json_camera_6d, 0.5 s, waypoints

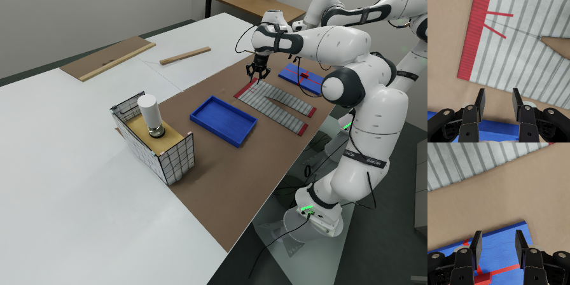R 520 -552 1123, -11 55 83, -56 -72 41, 40. L 245 -367 1019, -7 62 79, 94 29 -15, 40. Camera 717, 11 -58 -81
{"right": {"position": [0.520, -0.552, 1.123], "rotation": [-0.820, 0.420, -0.388, -0.562, -0.719, 0.409], "gripper": 0.040}, "left": {"position": [0.245, -0.367, 1.019], "rotation": [0.320, -0.732, 0.601, 0.945, 0.292, -0.148], "gripper": 0.040}}

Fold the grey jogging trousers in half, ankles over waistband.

{"right": {"position": [0.722, -0.595, 1.106], "rotation": [-0.969, 0.120, -0.216, -0.222, -0.807, 0.548], "gripper": 0.040}, "left": {"position": [0.331, -0.376, 1.034], "rotation": [-0.137, -0.811, 0.569, 0.985, -0.054, 0.161], "gripper": 0.040}}
